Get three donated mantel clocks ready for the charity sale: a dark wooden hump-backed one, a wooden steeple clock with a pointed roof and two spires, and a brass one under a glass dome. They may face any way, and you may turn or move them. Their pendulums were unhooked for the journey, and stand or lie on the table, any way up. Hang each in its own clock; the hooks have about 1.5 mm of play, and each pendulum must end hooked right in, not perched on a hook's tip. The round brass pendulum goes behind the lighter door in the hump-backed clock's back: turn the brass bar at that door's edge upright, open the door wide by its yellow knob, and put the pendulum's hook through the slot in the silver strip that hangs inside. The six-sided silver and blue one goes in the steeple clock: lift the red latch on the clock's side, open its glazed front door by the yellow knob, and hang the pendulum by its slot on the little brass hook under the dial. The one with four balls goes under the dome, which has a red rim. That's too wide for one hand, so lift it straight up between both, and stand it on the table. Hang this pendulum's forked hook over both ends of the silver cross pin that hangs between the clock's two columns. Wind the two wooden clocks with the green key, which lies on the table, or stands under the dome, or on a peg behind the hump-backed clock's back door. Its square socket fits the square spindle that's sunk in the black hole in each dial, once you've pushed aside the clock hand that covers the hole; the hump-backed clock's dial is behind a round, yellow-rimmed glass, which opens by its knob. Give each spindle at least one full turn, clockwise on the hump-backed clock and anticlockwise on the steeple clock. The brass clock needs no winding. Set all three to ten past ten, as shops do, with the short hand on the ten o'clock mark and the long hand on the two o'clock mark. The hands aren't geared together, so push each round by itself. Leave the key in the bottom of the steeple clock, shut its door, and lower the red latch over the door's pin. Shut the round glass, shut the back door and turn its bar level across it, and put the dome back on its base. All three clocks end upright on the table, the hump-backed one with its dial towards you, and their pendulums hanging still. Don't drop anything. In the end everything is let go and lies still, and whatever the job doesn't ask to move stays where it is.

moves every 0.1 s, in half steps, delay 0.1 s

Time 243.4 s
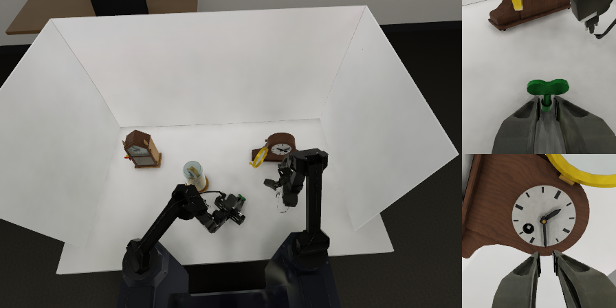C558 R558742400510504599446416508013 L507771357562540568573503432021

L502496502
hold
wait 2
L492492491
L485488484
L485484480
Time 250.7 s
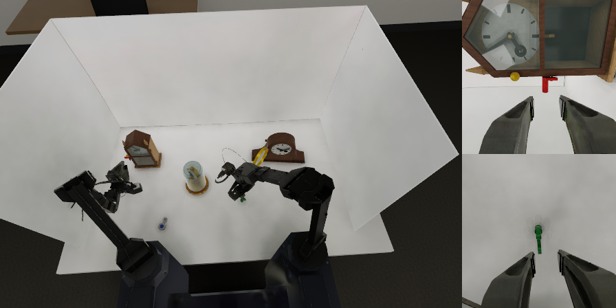C558 R505755360501600497563502577025 L368747397507502600496600499029

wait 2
R493510497500498500500
R489520496500496500500
R489518496
R493518495
R495520497
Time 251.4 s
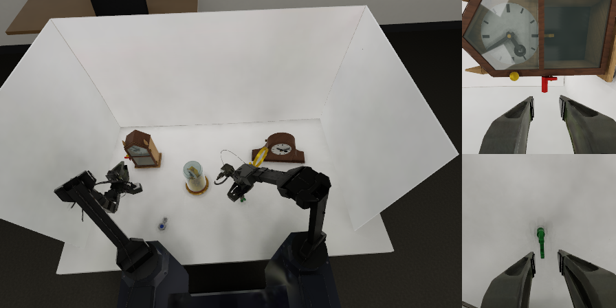C558 R504757359501600497562502578025 L368747397507502600496600499029

R495520497
R499516494
R499514494
R501516496
R503520495
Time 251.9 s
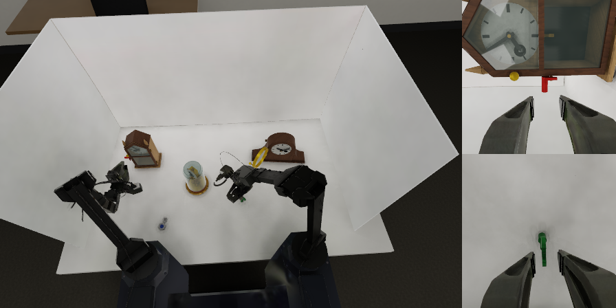C558 R503760360500600498562502579025 L368747397507502600496600499029

R501518494
R503512493
R505508493
R505506493
R505504491
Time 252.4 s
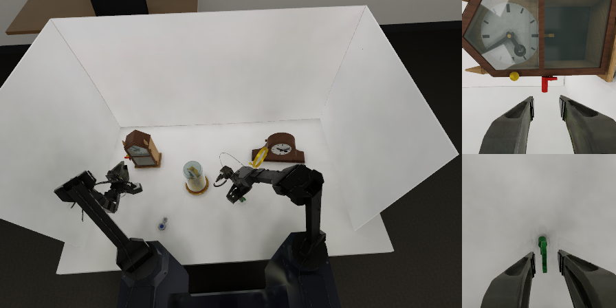C558 R503762360500600498562502579025 L368747397507502600496600499029

R505504491
R505504491
R503502495
hold
hold
hold
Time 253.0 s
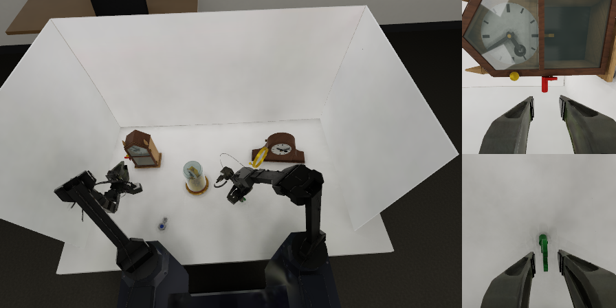C558 R504762359501600497562502579025 L368747397507502600496600499029

hold
R498500500500500500476
R498500500500500500476
R498500500500498500488
hold
hold
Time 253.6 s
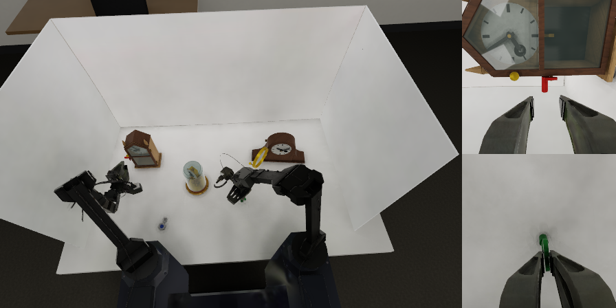C558 R504763359501600497562502579005 L368747397507502600496600499029

hold
R502476498500498502497
R504452499501498504497
R525440492515494520497
R544442483530490536497
R538446482546490545497
R522446484552492548497
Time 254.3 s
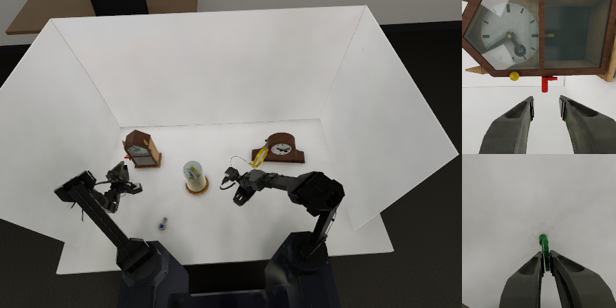C558 R508754356488599507556501583005 L368747397507502600496600499029

R502442489558492545497
R496438499562496543497
R491430509565498538497
R490424516566500534497
R498416527569506527497
